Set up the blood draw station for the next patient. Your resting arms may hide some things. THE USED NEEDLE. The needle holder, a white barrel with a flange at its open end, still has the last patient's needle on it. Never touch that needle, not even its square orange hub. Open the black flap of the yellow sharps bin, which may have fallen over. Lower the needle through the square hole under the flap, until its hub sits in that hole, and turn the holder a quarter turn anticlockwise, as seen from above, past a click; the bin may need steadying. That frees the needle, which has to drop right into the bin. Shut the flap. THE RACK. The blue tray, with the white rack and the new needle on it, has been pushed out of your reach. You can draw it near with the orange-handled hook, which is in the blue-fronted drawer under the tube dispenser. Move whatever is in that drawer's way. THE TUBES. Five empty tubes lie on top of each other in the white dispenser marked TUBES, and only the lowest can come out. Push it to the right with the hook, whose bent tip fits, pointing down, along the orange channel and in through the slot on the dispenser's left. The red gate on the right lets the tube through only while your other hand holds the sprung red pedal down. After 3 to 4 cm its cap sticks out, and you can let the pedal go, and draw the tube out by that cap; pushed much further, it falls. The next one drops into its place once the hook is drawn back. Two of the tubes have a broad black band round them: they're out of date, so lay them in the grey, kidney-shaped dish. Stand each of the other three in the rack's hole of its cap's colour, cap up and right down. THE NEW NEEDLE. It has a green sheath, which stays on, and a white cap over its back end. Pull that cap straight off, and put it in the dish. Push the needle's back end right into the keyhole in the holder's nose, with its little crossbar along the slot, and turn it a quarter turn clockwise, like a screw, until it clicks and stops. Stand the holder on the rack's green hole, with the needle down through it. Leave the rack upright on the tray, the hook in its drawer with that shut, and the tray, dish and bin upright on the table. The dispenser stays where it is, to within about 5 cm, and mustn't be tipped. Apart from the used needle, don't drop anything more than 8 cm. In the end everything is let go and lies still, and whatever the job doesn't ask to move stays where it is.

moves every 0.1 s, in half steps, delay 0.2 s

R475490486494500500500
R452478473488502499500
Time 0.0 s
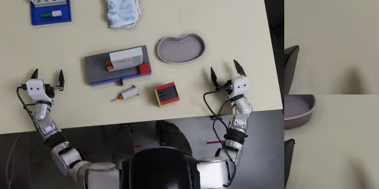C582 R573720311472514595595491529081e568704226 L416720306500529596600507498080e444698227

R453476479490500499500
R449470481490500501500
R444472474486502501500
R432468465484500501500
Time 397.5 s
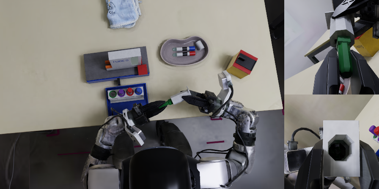C582 R529686277405480524497582558026e576698227 L518689271590479539541574447011e460708216

R496504496 L504498496545494517490
R496504496 L504498496545494517490
R496504496 L504500496543494519490
R496504496 L504500494543492519490
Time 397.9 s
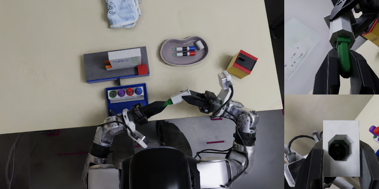C582 R529686277405480524497582558026e576698227 L518689271590479538535588468011e460709217

R496504496 L504500494543492519490
R496504496 L504498494545492517490
R496504496 L505500492529498512490e496498506
R496504496 L505500492514502507490e492498505
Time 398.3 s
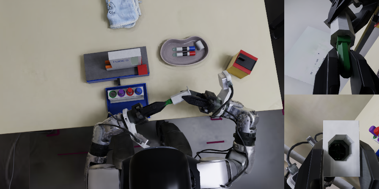C582 R529686277405479524497581558026e576698227 L518689271589478539525597496011e461709218

R496506496 L504500494504504502490
R498504498 L504500496
R498504498 L506500496
R498504498 L504500496
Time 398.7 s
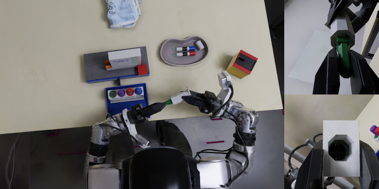C582 R529686277405479524497581558026e576698227 L518689271590478538523597503011e461709218

R498504498 L504500496
R498504498 L504500496
R498504498 L500500494498504500490
R498504498 L497502492494506498490
R498504496 L491502489488506495490
R498504498 L487502489486506493490
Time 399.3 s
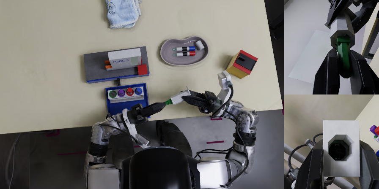C582 R529686276405480523497582557026e576698227 L518689270590478538523597502011e460709218

L489500491488504493490
R504500504 L492498495492502495490
R506498506 L494498498496502496490
R505498508 L496498500
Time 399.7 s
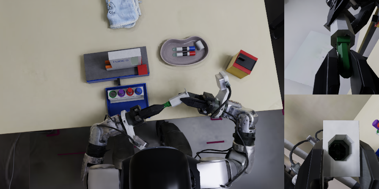C582 R528686275404481521496583556026e576698227 L517690269591479537524597496011e459708217

R505498508 L496498500
R505498508502506500490 L496498500
R507498509 L496498500
R507496509502506502490 L496498500
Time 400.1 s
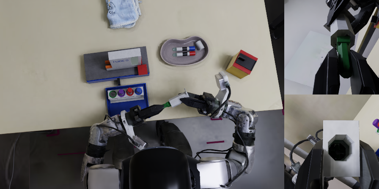C582 R528687275404481521496583556026e576698227 L517690269591479537524597495011e459708217

R507496509504506502490 L496496500
R507496509504506502490 L496496500
R507498509504506500490 L496498500
R507498509502506500490
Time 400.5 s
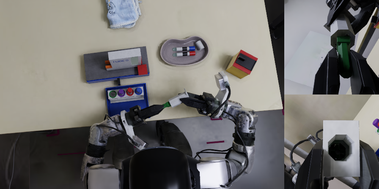C582 R528687275404481521495583556026e576698227 L517690269591479536525597495011e459708217

R507498509502506500490
R507498509502506500490 L496498502498500498520
R507498509502506500490 L496498500498500498520
R508498507 L498498502498500498514
R504498504
R504498504
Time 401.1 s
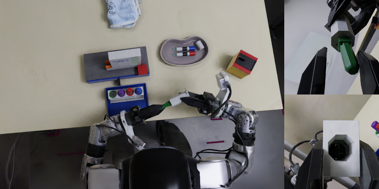C582 R528686276404481522497583556026e576698227 L517690269591478536525597495030e458708217

R504498502
R502498502
L482504495
L465508488
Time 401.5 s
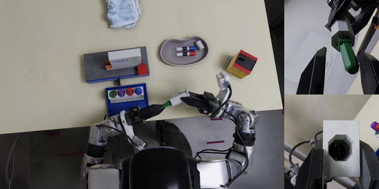C582 R528686276405481523497583556026e576698226 L516690269591478536525597495030e458708216

L447512480498498500500
L437510480
L431506487490494495500
L428502495482490493500
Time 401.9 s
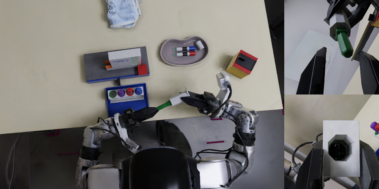C582 R528686276405481523497583556026e576698226 L509692266591479537525597493030e453705213

R496500500509498493490 L426498503473486488500
R490498499515494483490 L423496509469482488500
R484500499522492471490 L421494515465480488500
R480500497524490468490 L421496519465478488500
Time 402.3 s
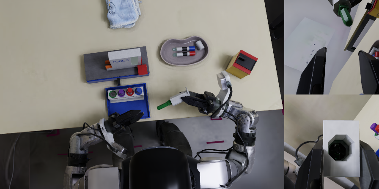C582 R528686276404483522499580560026e577697228 L497693265587482545530593480030e447699207

R478502497526492466490 L421494519465480488500
R476502496528490464490 L421496517465480488500
R478502499528490464490 L419496517465478488500
R480504499526492464490 L419496517465478488500
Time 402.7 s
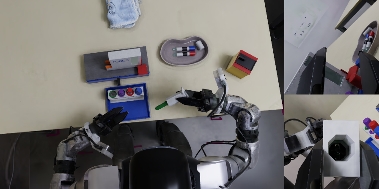C582 R524684275401499514509568572026e579694232 L484693267581488558539584463030e440690203

R480506499524492464490 L419494517465478490500
R480504499526492464490 L417494517465478490500
R482504501527492462490 L417494519465478490500
R482506501526492464490 L417492519467480490500
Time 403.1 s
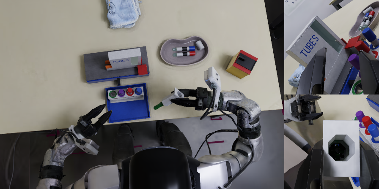C582 R520683275402517509517552584026e580690238 L471694269573499568549570449030e435680202

R482506501524492464490 L419490517469480490500
R480506501524492466490 L417490517469480490500
R470504498522486467490 L417490517469480490500
R458506495520480471490 L417488517469478490500
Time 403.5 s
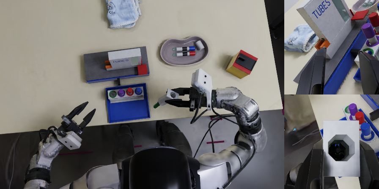C582 R517683275407537508521532593026e580684246 L457695270565512575559553439030e431668204

R446508496516474473490e474454562 L417486519471478490500
R440510496514472475490e464452564 L419486519470480492500
R436508498514470477490 L443486518484486497500
R434510500514470477490 L469486514496492500500
